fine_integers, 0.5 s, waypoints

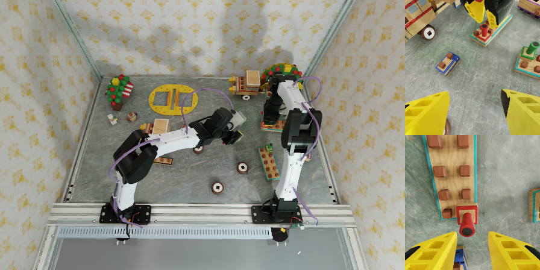R 412 -311 82, -5 0 -100, -99 13 5, 34. L 330 -141 135, 48 -62 -62, -82 -57 -6, 58. Camera -165 3 954, 49 -1 -87, 0 -100 1
41166,-31126,8191,20447,-23346,-490,3436,33023,-14065,13526,22404,-12053,11243,5760

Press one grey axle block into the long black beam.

41366,-31130,9451,20612,-23536,-142,3414,32444,-7077,14806,25123,-8227,9575,5700
